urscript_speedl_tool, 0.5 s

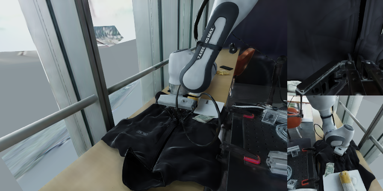R 138 423 561, 1 100 0, -87 1 49, 12. Camera 404, -3 42 91, 100 8 0

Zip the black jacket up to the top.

speedl(in_tool([-0.001, 0.000, -0.001, 0.00, 0.00, 0.00]), a=5)
rq_move(255)
